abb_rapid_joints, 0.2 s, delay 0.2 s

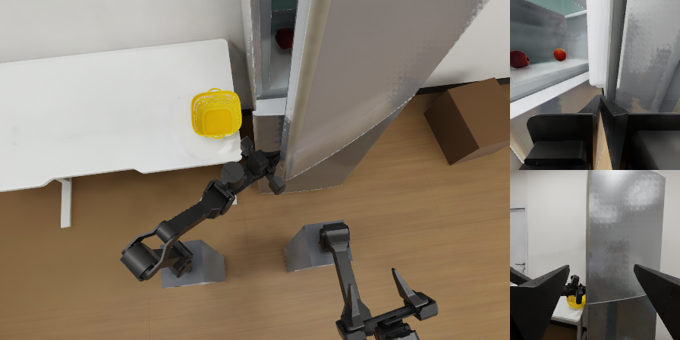R joints -1 11 113 -85 -11 0, -120 -215 556, 94 19 29, 18 -98 5, 86. L joints -50 81 40 38 12 0, 255 -112 339, 47 -88 -6, -88 -47 1, 0. Camera -85 14 1224, 32 -4 -95, -13 -99 0
T_ROB_R: MoveAbsJ [-0.7,11.2,112.9,-84.5,-11.3,0.3], vmax, fine, tool0;
T_ROB_R: g_MoveTo 86.0;
T_ROB_L: MoveAbsJ [-50.3,81.3,40.1,38.1,11.8,-0.1], vmax, fine, tool0;
T_ROB_L: g_MoveTo 0.0;

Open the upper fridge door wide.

T_ROB_L: MoveAbsJ [-54.9,80.0,39.0,38.1,8.8,-0.3], vmax, fine, tool0;
